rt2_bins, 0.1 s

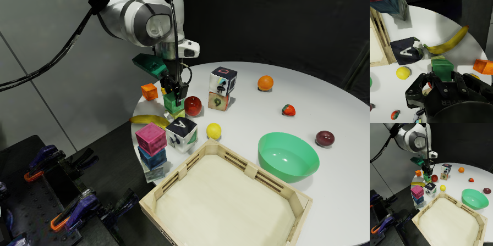R 592 -26 97, 0 0 -100, 16 99 0, 49. Camera 207 -422 474, 56 50 -66, 66 -75 -2

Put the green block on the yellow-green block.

0 129 128 127 128 127 128 231
